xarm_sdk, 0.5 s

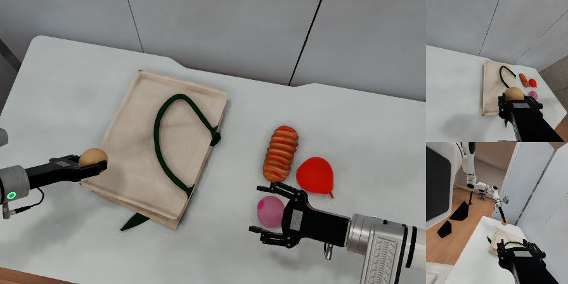R 307 -8 287, 15 93 -35, 94 -2 34, 62. L 359 324 181, 54 -55 -64, -25 -83 50, 53. Camera 178 48 932, 33 6 -94, 18 -98 0
right.set_servo_cartesian([306.7, -8.2, 286.8, 135.4, -60.7, 129.5])
right.set_gripper_position(837)
left.set_servo_cartesian([358.7, 324.3, 181.2, 141.9, -35.6, 7.8])
left.set_gripper_position(718)

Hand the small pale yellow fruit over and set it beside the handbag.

right.set_servo_cartesian([306.8, -8.2, 286.9, 135.5, -60.7, 129.4])
right.set_gripper_position(850)
left.set_servo_cartesian([372.5, 382.7, 152.9, 151.6, -39.7, 8.3])
left.set_gripper_position(178)
